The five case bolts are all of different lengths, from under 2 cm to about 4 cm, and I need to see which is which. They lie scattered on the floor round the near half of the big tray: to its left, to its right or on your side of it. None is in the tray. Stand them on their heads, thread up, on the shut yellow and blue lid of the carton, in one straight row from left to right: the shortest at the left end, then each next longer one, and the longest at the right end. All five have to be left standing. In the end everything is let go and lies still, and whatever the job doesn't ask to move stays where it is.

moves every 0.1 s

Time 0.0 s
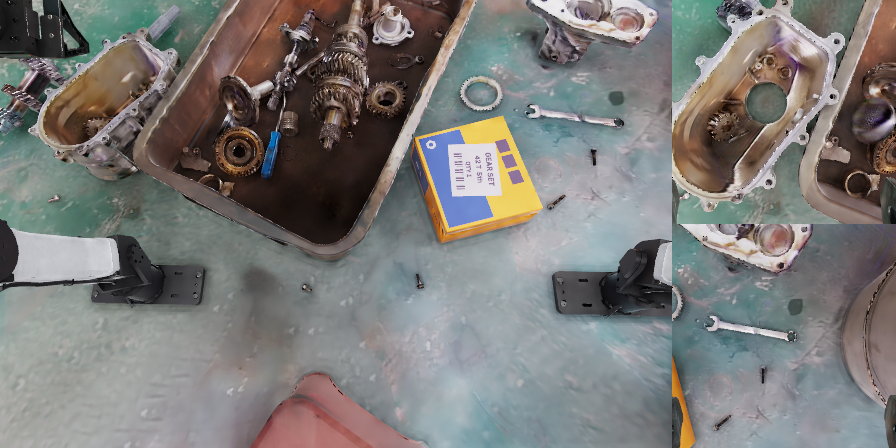C571 R620603345500589546600502497098 L398605350502590544600500496098

R498515498500500500460
R496529496500501500460
R495533493500501500460
R492532490501502499463
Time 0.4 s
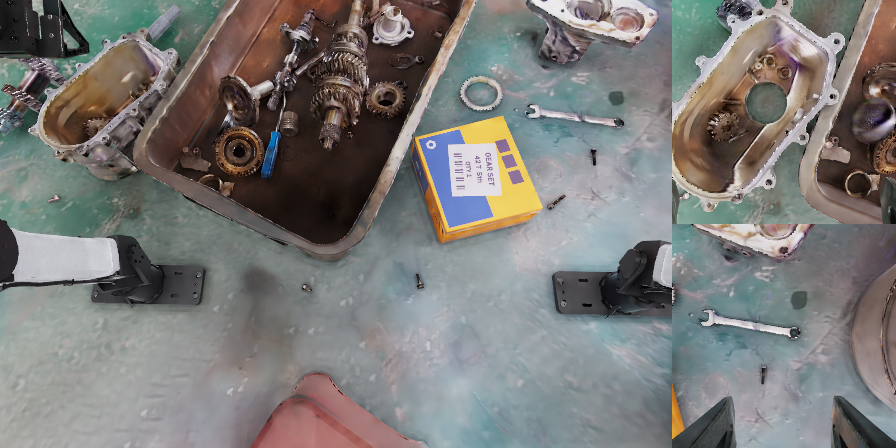C571 R619613344499589545600502498038 L398605350502590544600500496098

R491532489502503499475
R493528489501503500493
R494529489500504500500
R493532491501504499500
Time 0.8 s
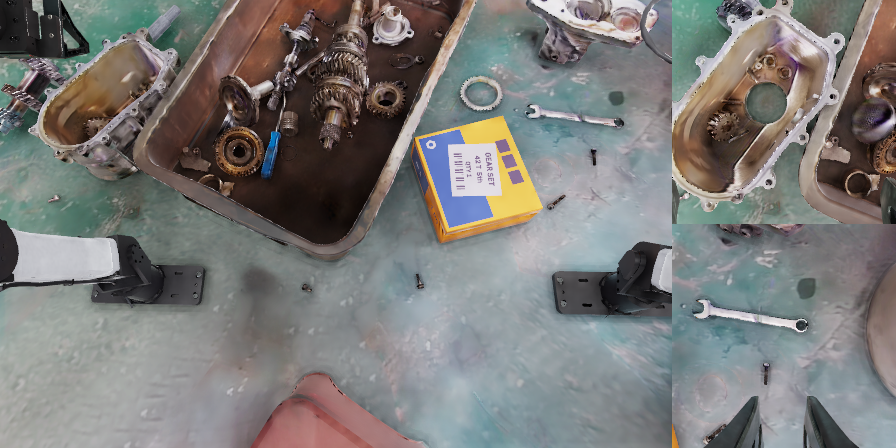C571 R616624342499589545600502497023 L398605350502590544600500496098

R494525491501503499500
R494526491501504499500
R494528492502504499500
R493534489501504500500
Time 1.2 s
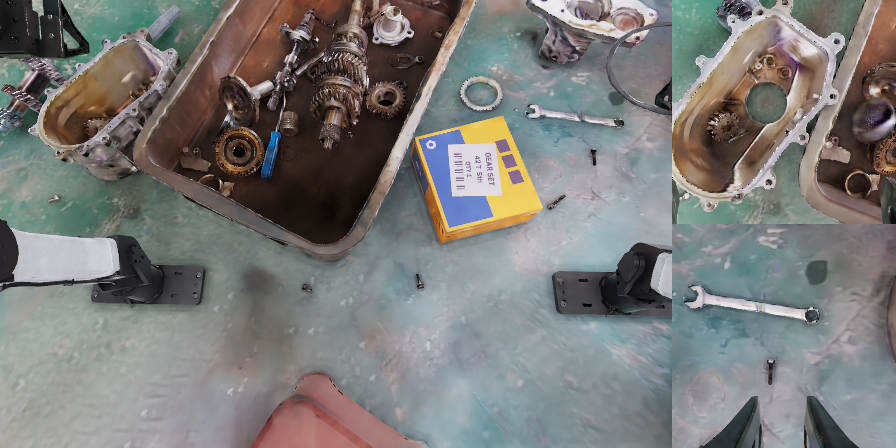C571 R613635339500589545600502496023 L398605350502590544600500496098

R494535489501505500500
R494532491501505499500
R494530492501505499500
R496528493502505499500
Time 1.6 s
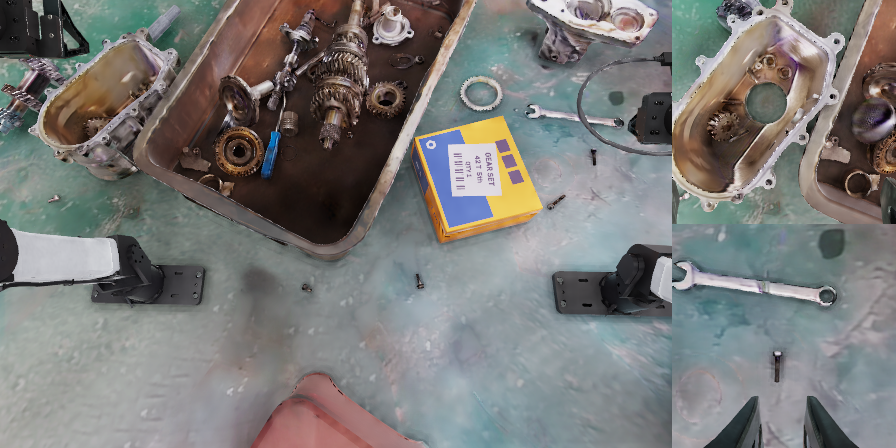C571 R610647336501589545600501495023 L398605350502590544600500496098

R497526493502505499500
R498524494502505499500
R499522495502505499500
R499520496502505500500
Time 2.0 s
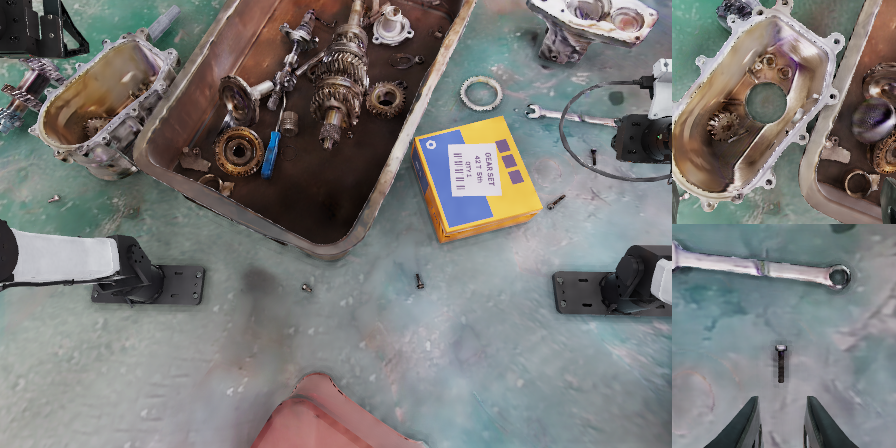C571 R609656334503589546600501492023 L398605350502590544600500496098

R500518496502505500500
R500516497502504500500
R500514498502504499500
R500507499502503499500
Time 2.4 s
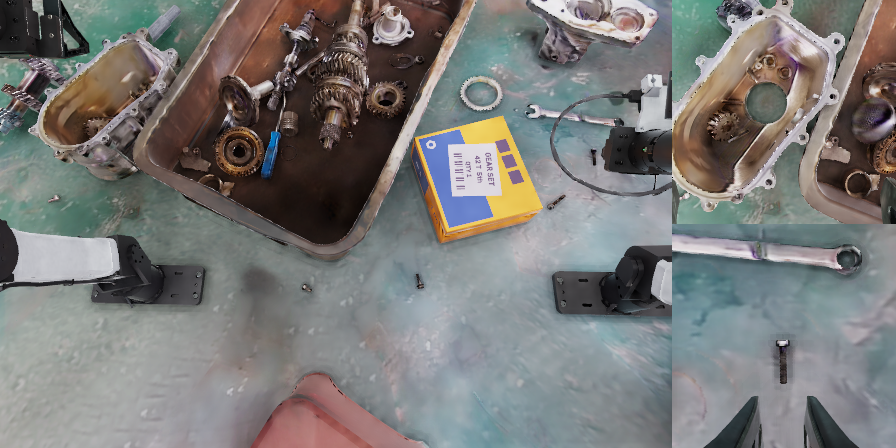C571 R608662333504588547600501490023 L398605350502590544600500496098

R501506499502503499500
R502506501502503499500
R501505500502503500500
R501505501
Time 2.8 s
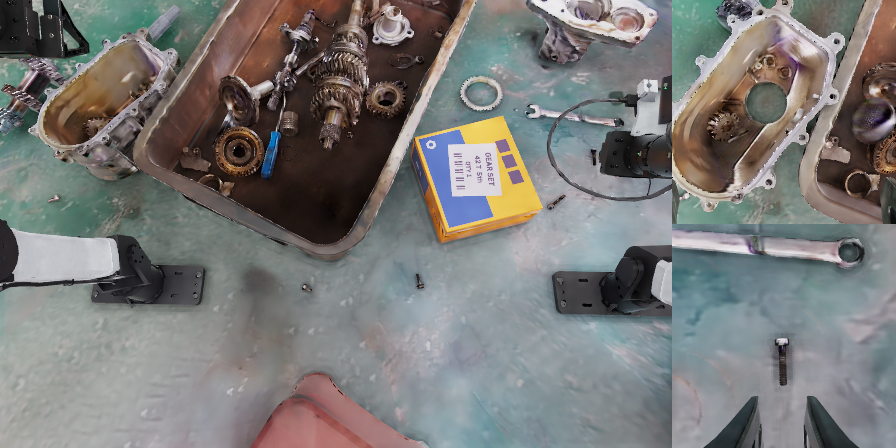C571 R608664333505588547599501489023 L398605350502590544600500496098

R501506502
R502507503
R502509502
R502507501
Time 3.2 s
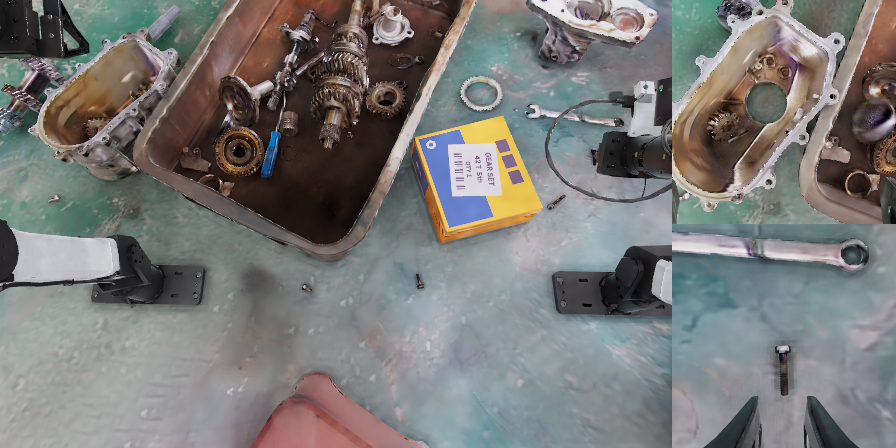C571 R608666334505588548599501489023 L398605350502590544600500496098

R501504500
R501502500
hold
R502501500
R502501500
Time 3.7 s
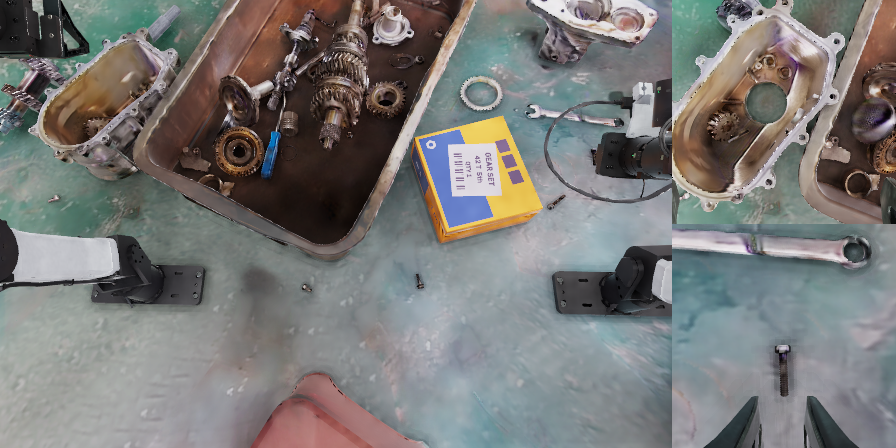C571 R608667334505588548599501489023 L398605350502590544600500496098

hold
hold
hold
hold
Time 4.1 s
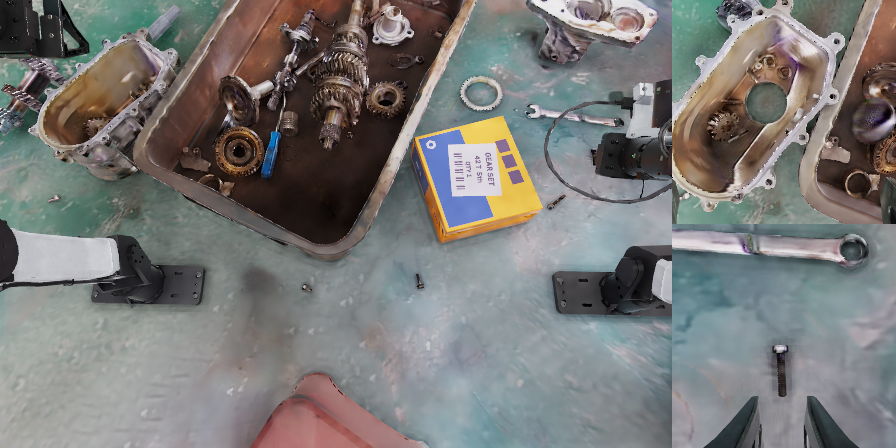C571 R608667334505588548599501487023 L398605350502590544600500496098

hold
hold
R500506502
R500512505
R500512502
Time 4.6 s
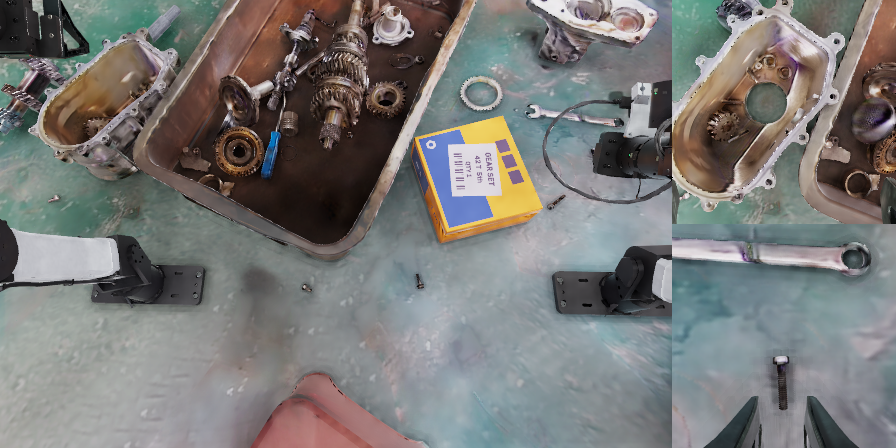C571 R608669336506587549599501487023 L398605350502590544600500496098

R500513500498501499500
R500510502
R500511502
R500510501
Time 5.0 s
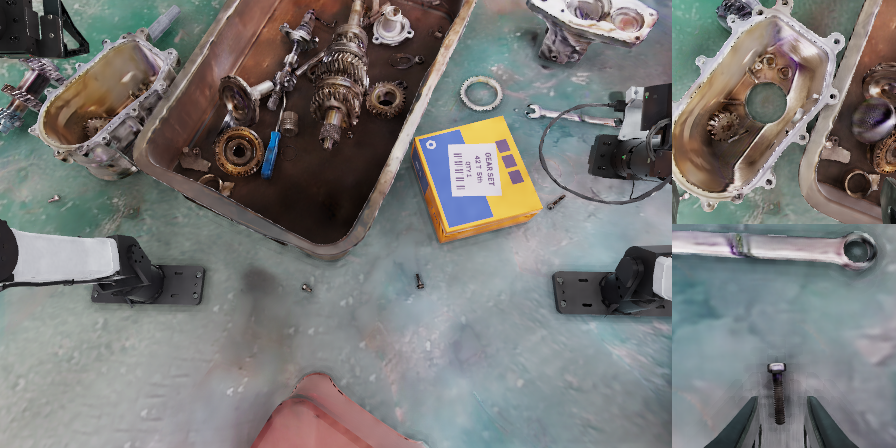C571 R609672337507587549599500486023 L398605350502590544600500496098

R499509501
R499509501
R499507500
R499506499
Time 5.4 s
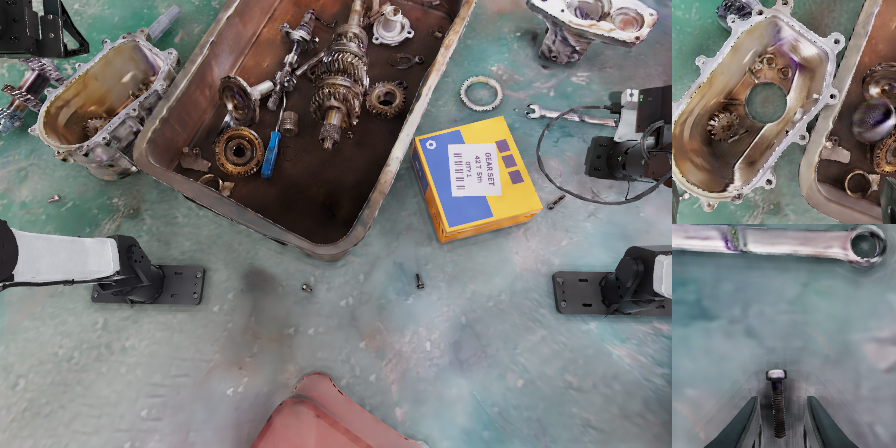C571 R609674337507587549599500486023 L398605350502590544600500496098

R499505499
R499504499
R499503499
R499502499
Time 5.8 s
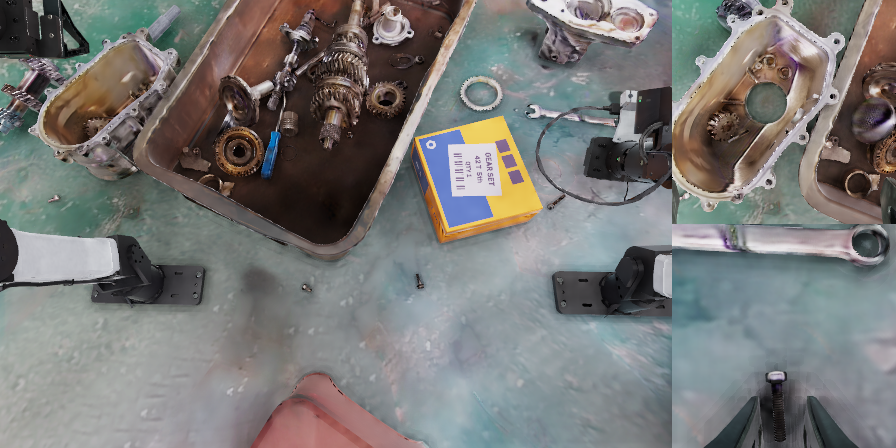C571 R609675337507587549599500486023 L398605350502590544600500496098

R499502499
R499502499
R499502499
R499502499
R499502498
R499502498498500501478
R499502498498500501478
R501502498499500500495
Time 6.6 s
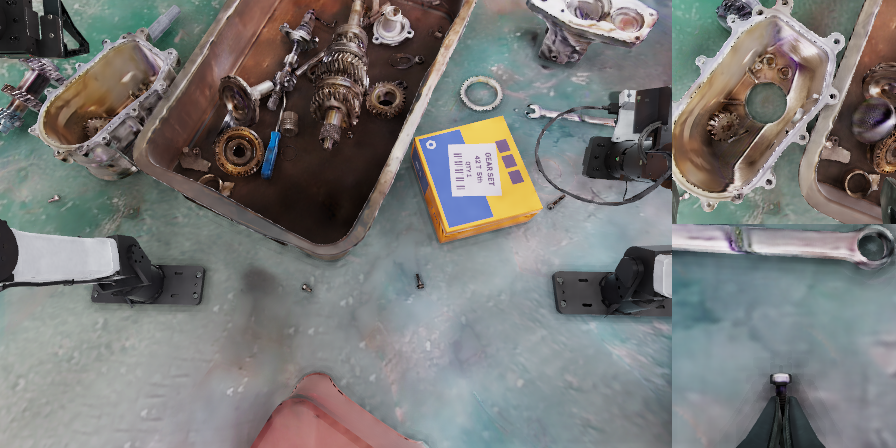C571 R608675338507587549599500486005 L398605350502590544600500496098

R501502498
R501502498
R501502498
R501494498
R501486498
R498468499494504505496
R495452501491507509496
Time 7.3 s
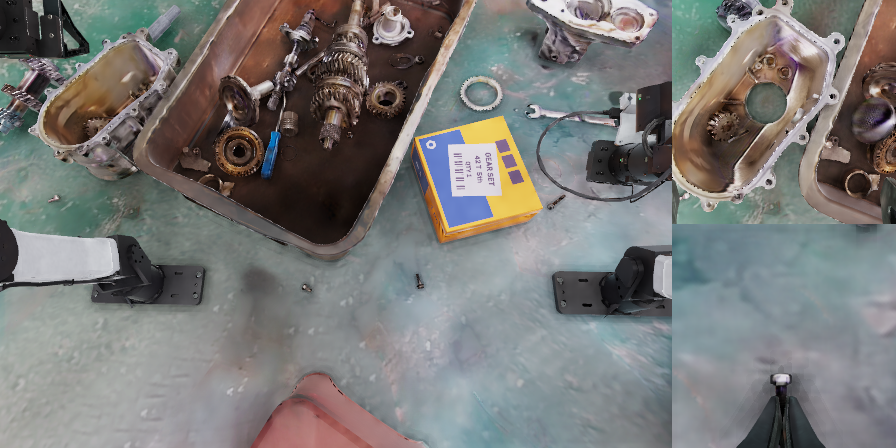C571 R608673332507592537599499485005 L398605350502590544600500496098

R485439509493511513496
R477435511494513516497
R469445504492515518497
R462453501491515519496
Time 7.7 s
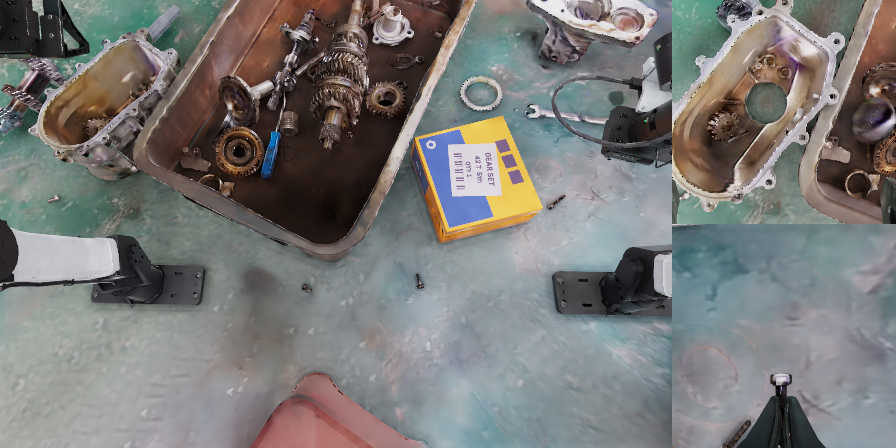C571 R604658331501597523596505474005 L398605350502590544600500496098

R460463498490516519496
R460469497489517519497
R460475495488517520497
R460477495487517520497
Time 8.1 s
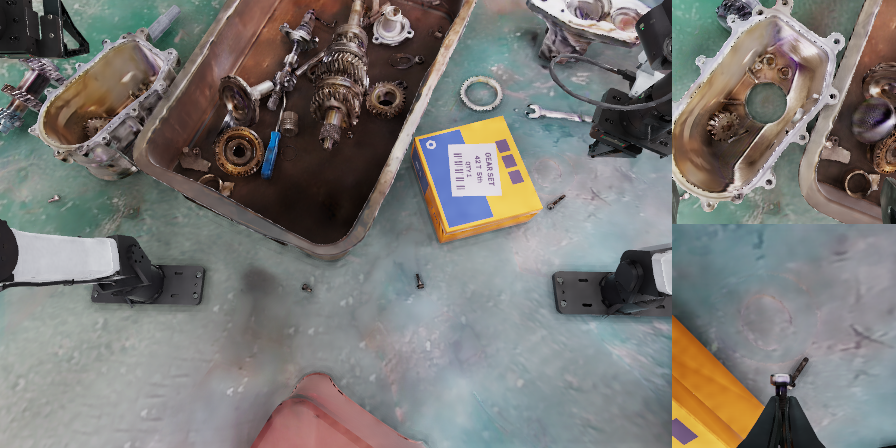C571 R592649327487599505589514457005 L398605350502590544600500496098

R460480494486517520497
R460481493486516520496
R461484493485516520496
R462485492485516520496
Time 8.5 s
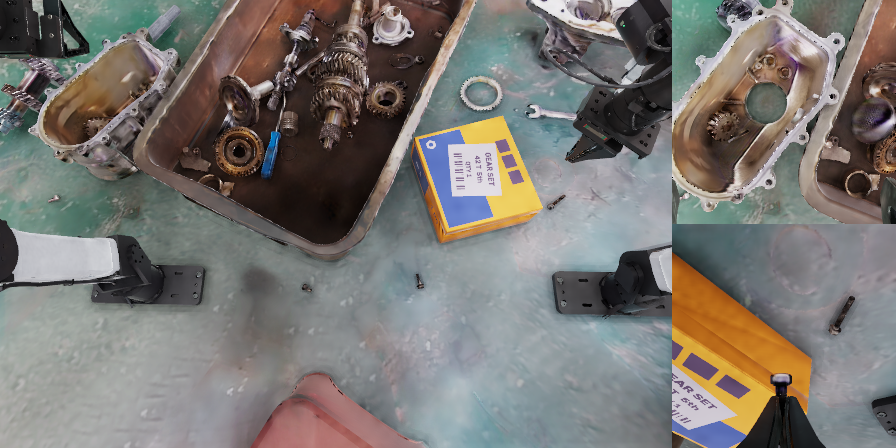C571 R582648324472596492578518441005 L398605350502590544600500496098

R463486493484516521496
R464486493484516521496
R466488493483515521496
R467490492483515521496
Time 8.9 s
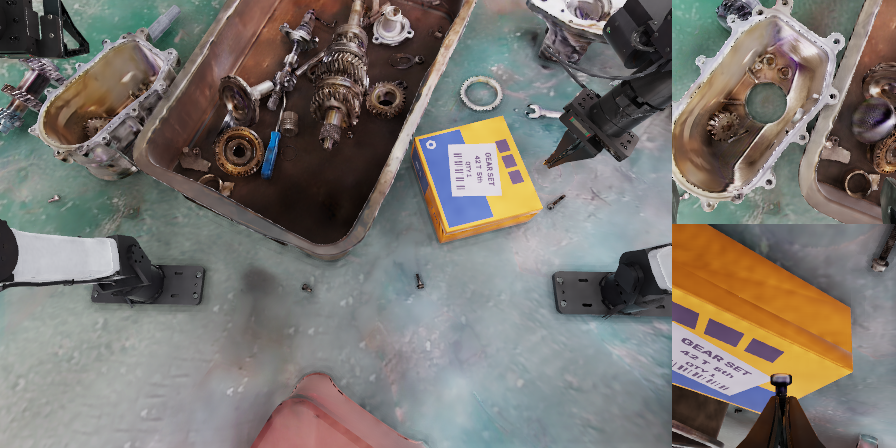C571 R573647321455587481565518426005 L398605350502590544600500496098

R470492491481515521496
R473495490480515520496
R475496493481515520496
R478495494482514520496
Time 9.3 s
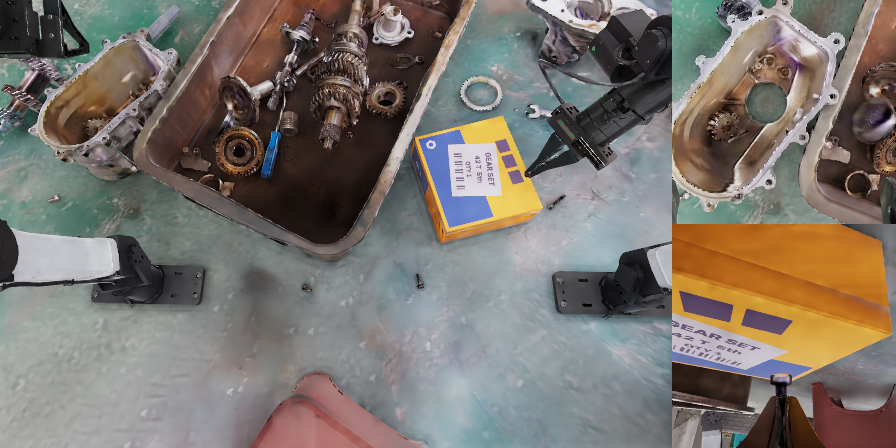C571 R566648317439574472552512416005 L398605350502590544600500496098

R483493497486512516496
R487493500487511515496
R488493501488512515496
R490495501488511515496
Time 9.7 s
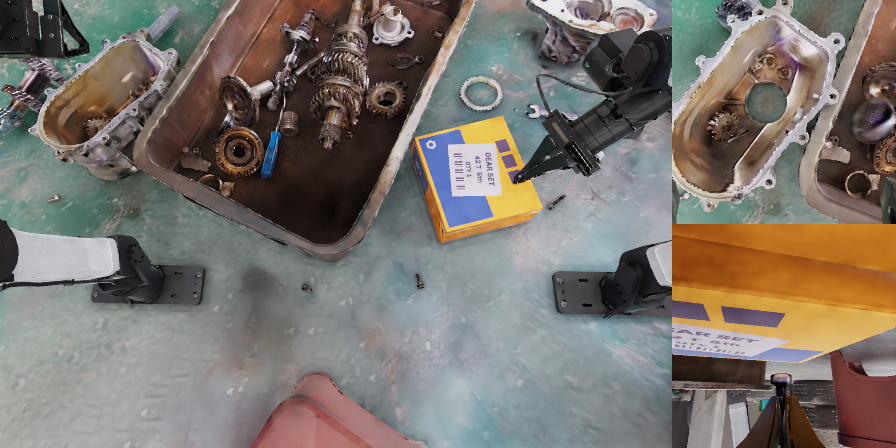C571 R563649316428563469543505410005 L398605350502590544600500496098

R490495501488511515496
R491496502489511514496
R492495503491509512496
R494492504494507510496
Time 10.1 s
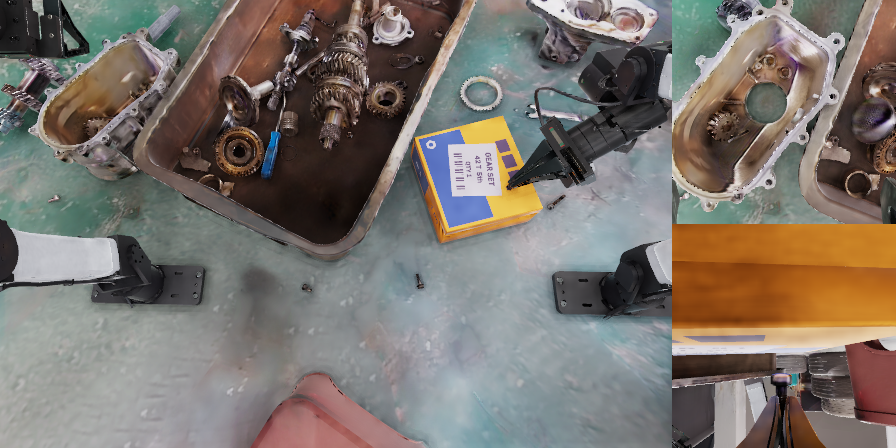C571 R561651315421553468536498407005 L398605350502590544600500496098

R496491505497505508496
R498491505499505506496
R498492505500504505496
R499493505500504505496
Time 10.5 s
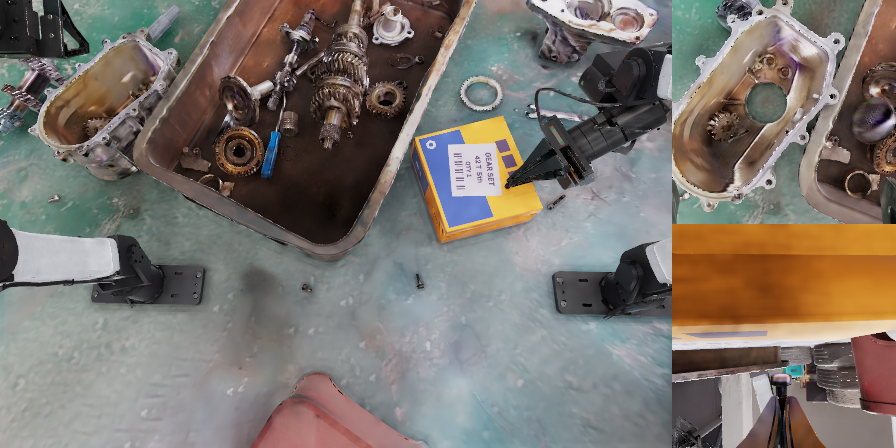C571 R560650315419549470534497406005 L398605350502590544600500496098

R499494504501503504496
R499495502501502502496
R499497501
R500497500
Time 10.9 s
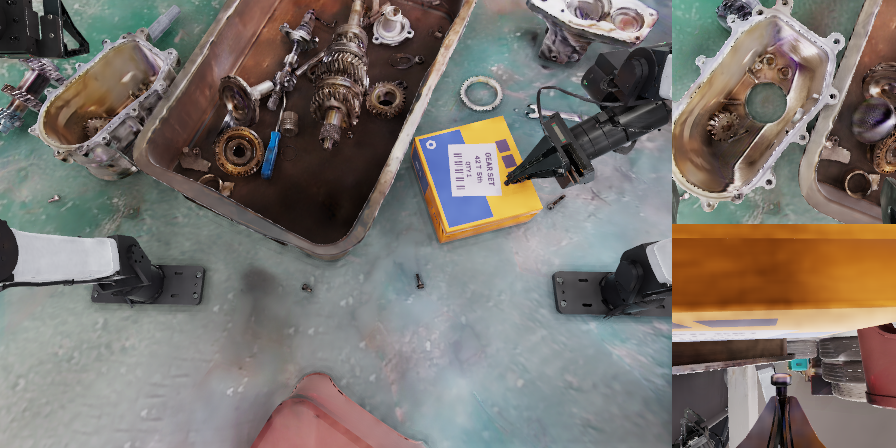C571 R560649316417547471532498405005 L398605350502590544600500496098

hold
hold
hold
hold
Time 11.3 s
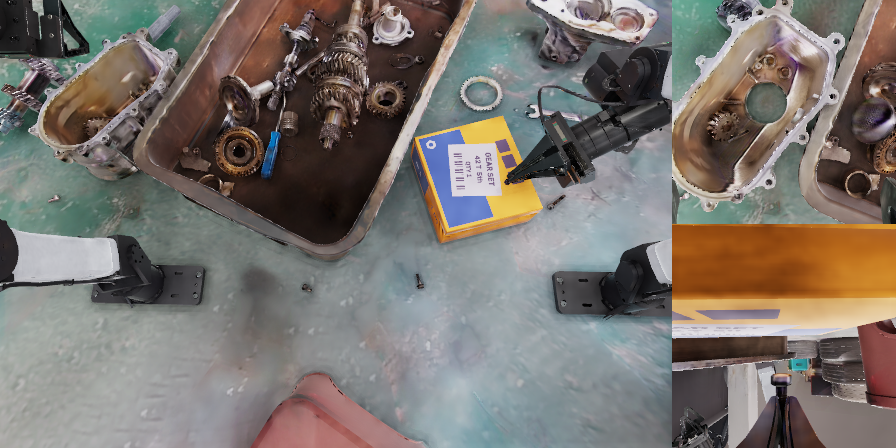C571 R560648316417547472531499405005 L398605350502590544600500496098

hold
R501506499
R501510499
R502512499
R502512499
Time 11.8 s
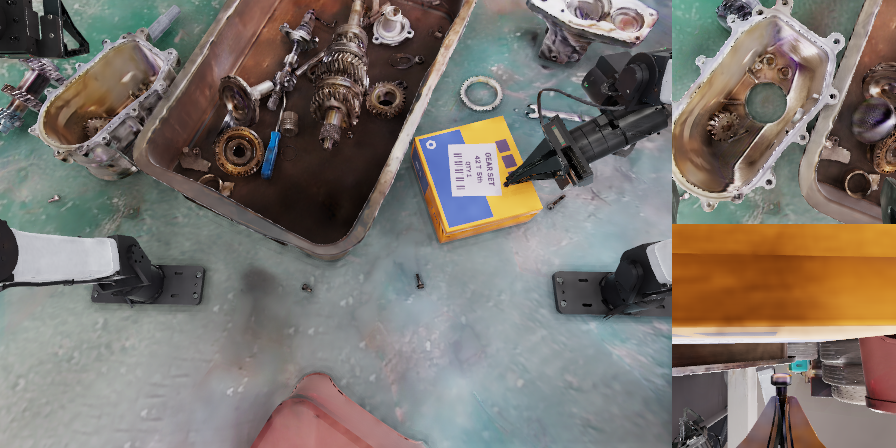C571 R560650316416548473531500405005 L398605350502590544600500496098

R502511499
R501511499
R501512499
R501512499
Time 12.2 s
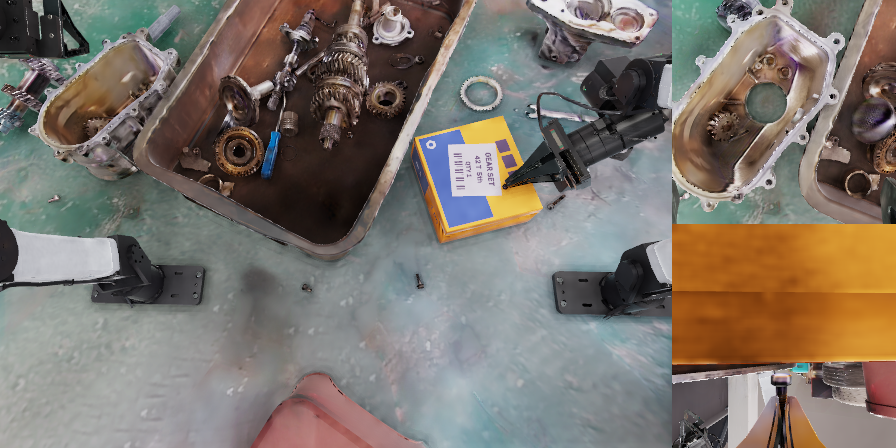C571 R560652316416548473531501405005 L398605350502590544600500496098

R501511499
R501509499
R501507499
R501506500
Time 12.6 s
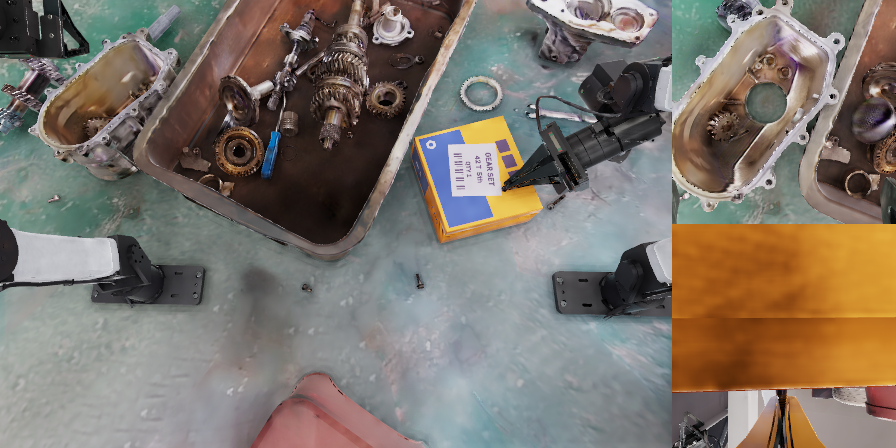C571 R560654315416548473531500405005 L398605350502590544600500496098

R501505500
R501505500
R501504500
R501502500
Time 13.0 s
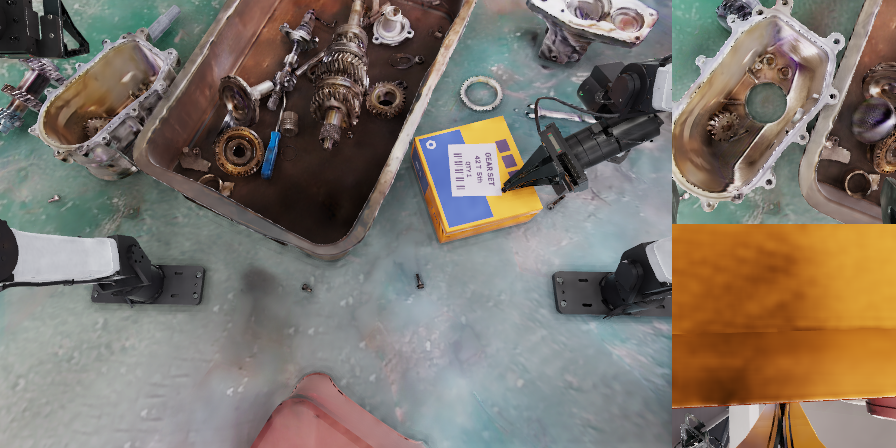C571 R560654315416547472531499405005 L398605350502590544600500496098

R501502500
R501502500
R501502500
R501502500
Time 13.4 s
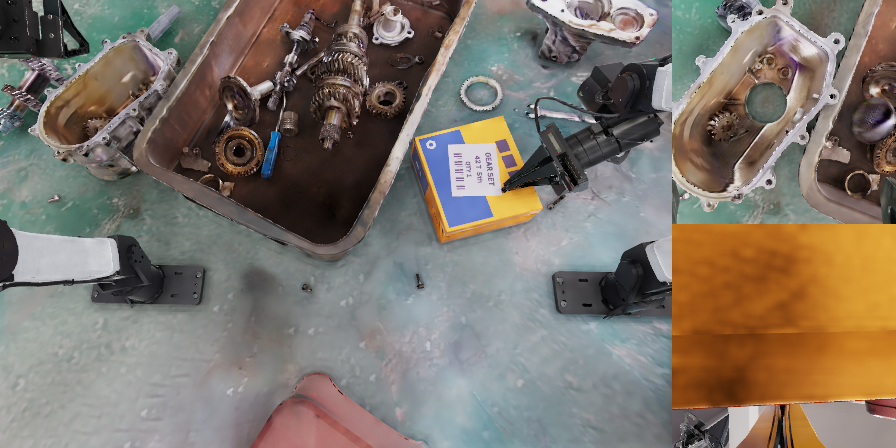C571 R560654315416547472531499405005 L398605350502590544600500496098

R501501500500499499518
R501500500500499499518
R500500501501499499513
R499497502
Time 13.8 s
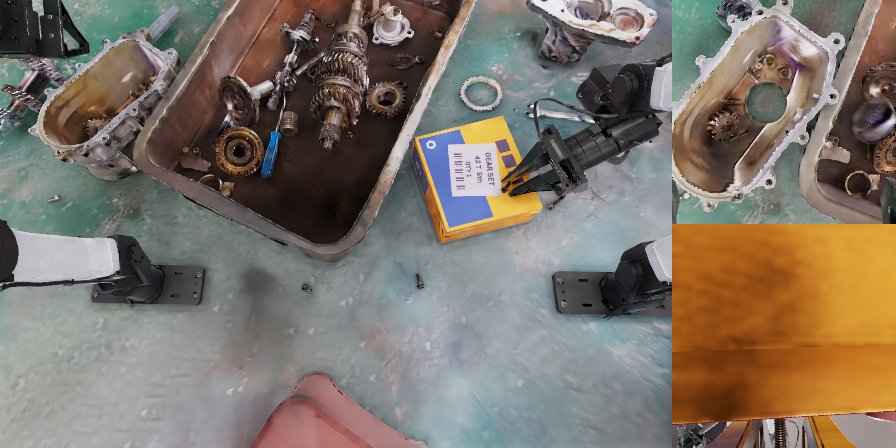C571 R561655315417548471532498405022 L398605350502590544600500496098

R499497502
R499497502
R499496502
R499496502
R499496502
R499496502
R499497502
R499497502
R499497502
R499497501
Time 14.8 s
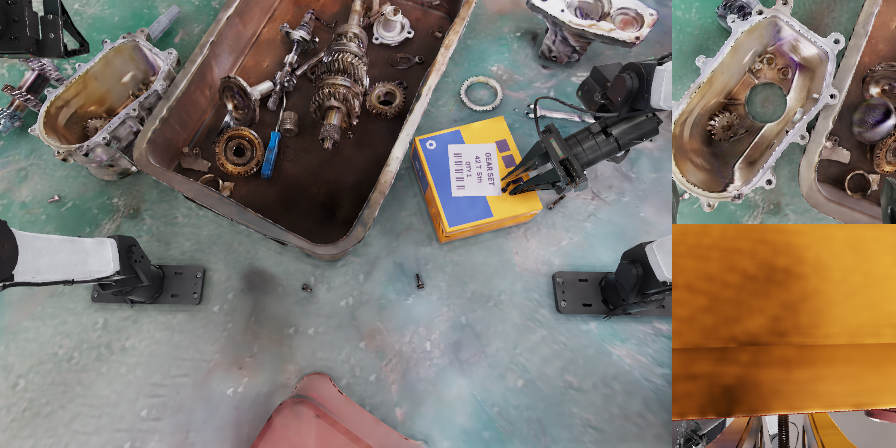C571 R561655316417548471532499405022 L398605350502590544600500496098

R499498500
hold
hold
hold
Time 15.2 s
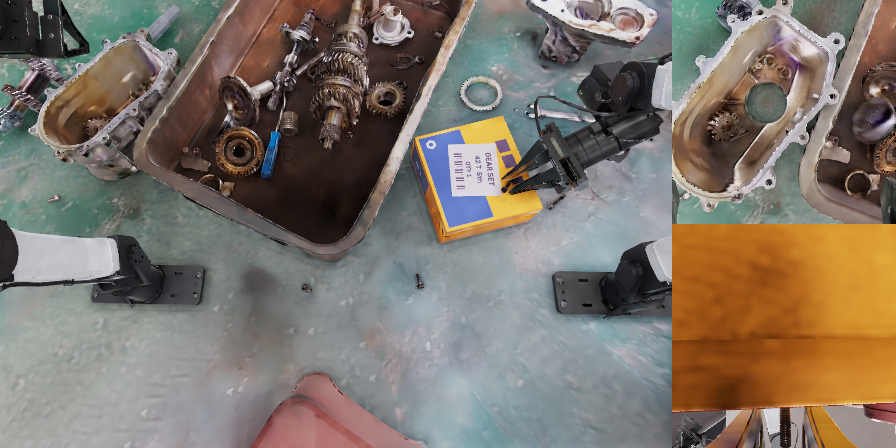C571 R561655316417548472532500405022 L398605350502590544600500496098

hold
R500491500
R500484500
R499476502
R499473502
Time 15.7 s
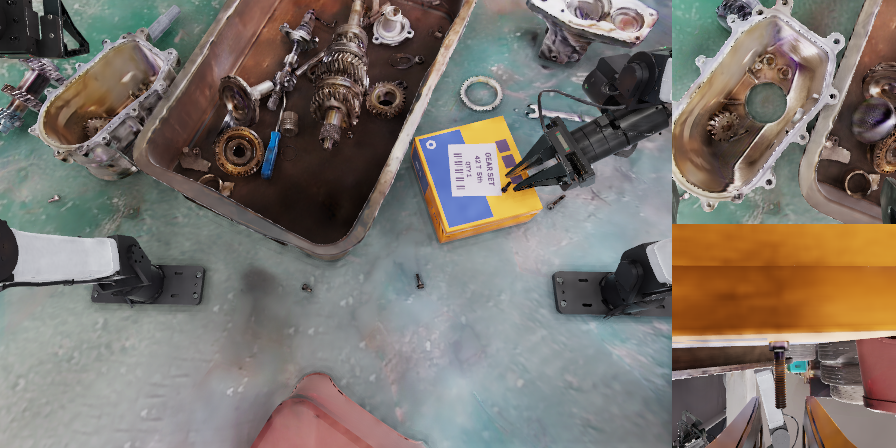C571 R561649315417548471532499405022 L398605350502590544600500496098

R512480505504503497500
R526488507506506493500
R535499508508507488500
R539508506509505485500
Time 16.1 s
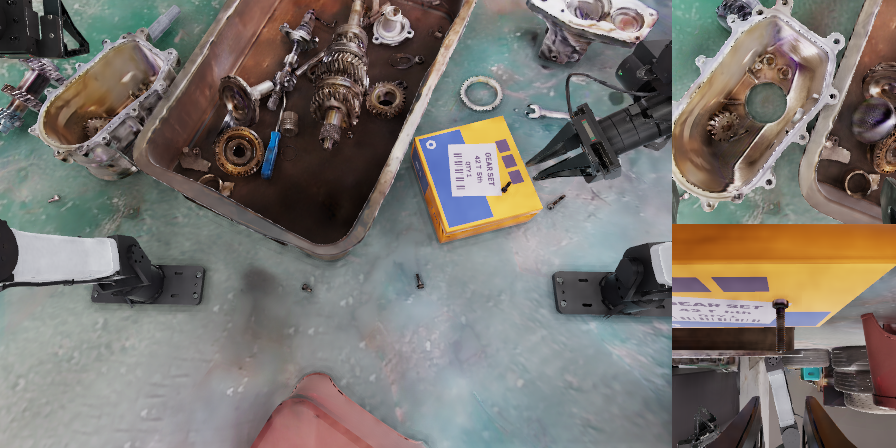C571 R567644317418554480524501403022 L398605350502590544600500496098

R537514503509501483500
R536518500508499483500
R533521498507495482500
R531523496506492482500
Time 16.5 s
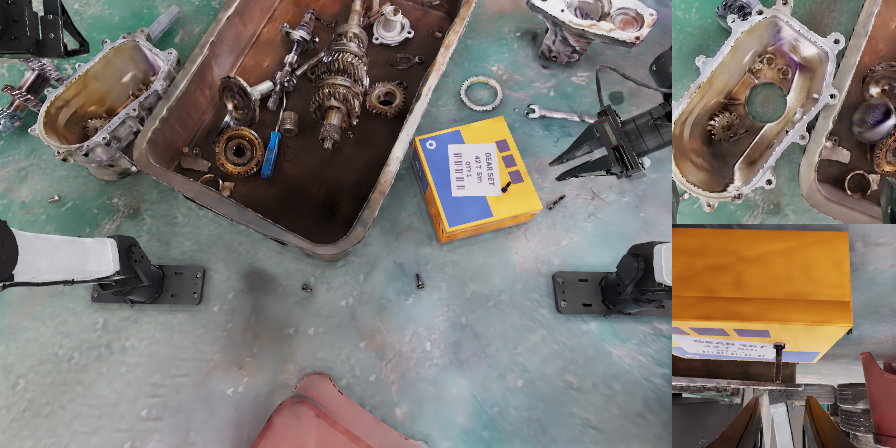C571 R577648318427567486524506403022 L398605350502590544600500496098

R527525494504488482500
R524526494504486482500
R521526494504483482500
R518526494503480482500
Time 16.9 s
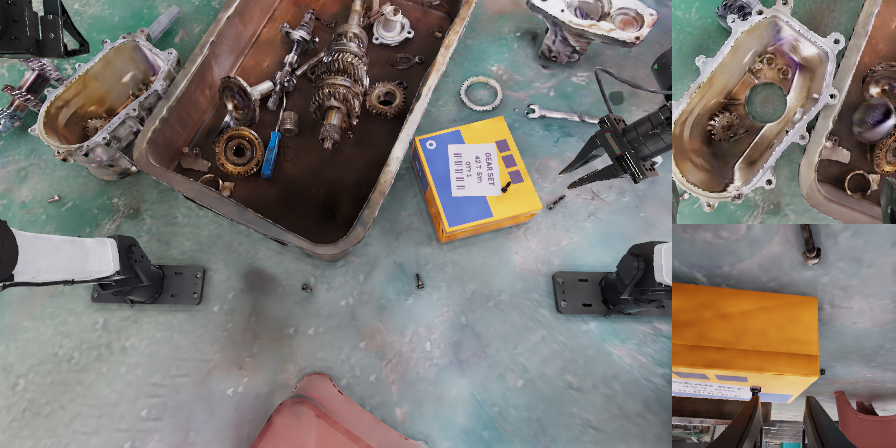C571 R583653316440578481537506407022 L398605350502590544600500496098

R514524495502477483500
R513522496502476484500
R512519499503478485500
R511518500504480486500
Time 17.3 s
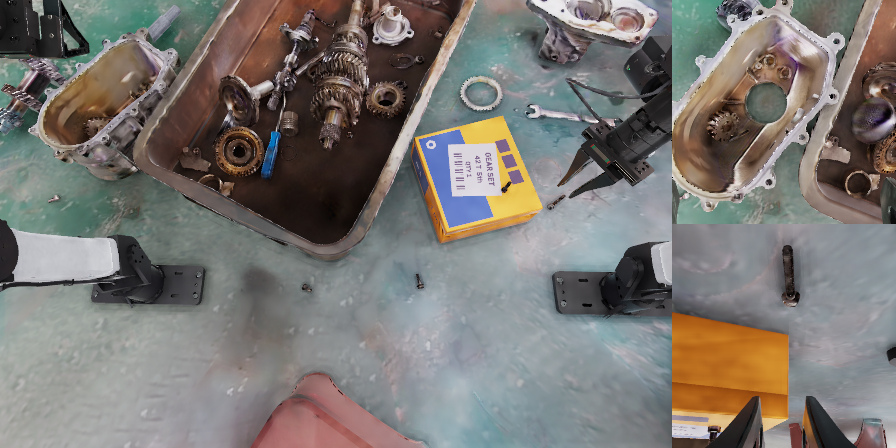C571 R584658315454585473555503416022 L398605350502590544600500496098

R510516501502486490500
R509515502501492493500
R508515502500495495500
R507515500499497496500
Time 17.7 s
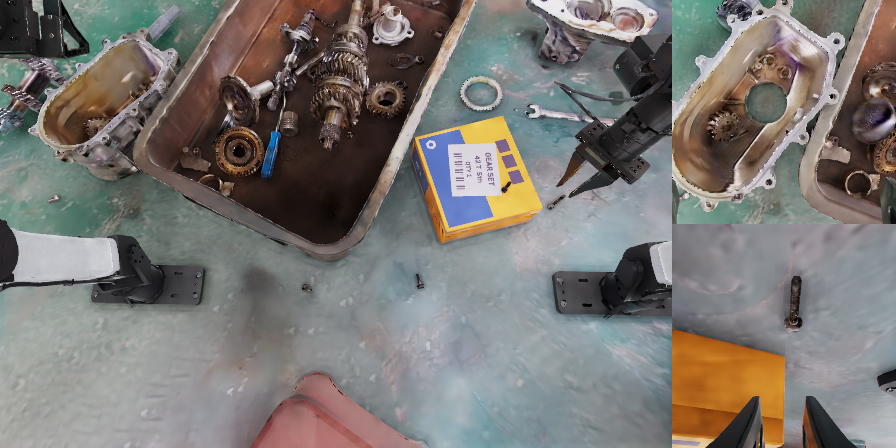C571 R586661316462588473563503422022 L398605350502590544600500496098

R506514497497497496500
R506513495496498497500
R506511494496498497500
R505510494497498497500
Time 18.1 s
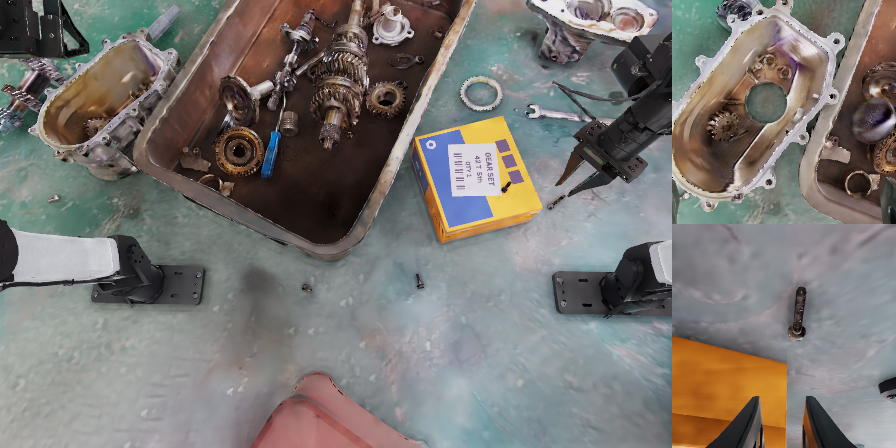C571 R586662317462588473563503423022 L398605350502590544600500496098

R505510493497498497500
R505510493496498497500
R504508494496498497500
R503505496
